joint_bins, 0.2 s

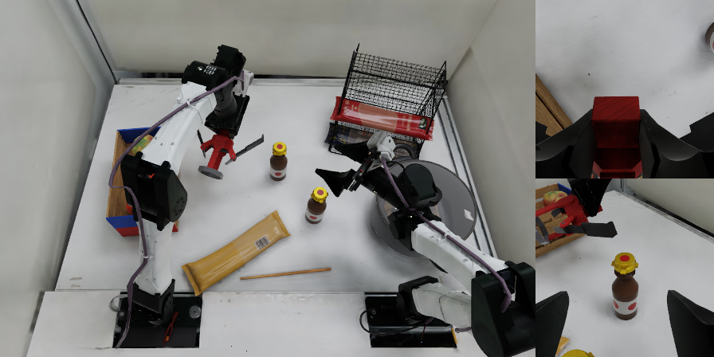R joints 17 65 24 48 -37 5, 303 -107 230, 60 80 9, 80 -60 -1, 80. L joints -22 121 126 -74 -5 -2, 421 148 179, 35 -7 -93, -32 -94 -5, 32. Camera -155 46 951, 49 -1 -87, 0 -100 1

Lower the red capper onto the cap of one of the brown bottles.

128 128 128 128 128 128 232 124 116 126 136 123 129 0
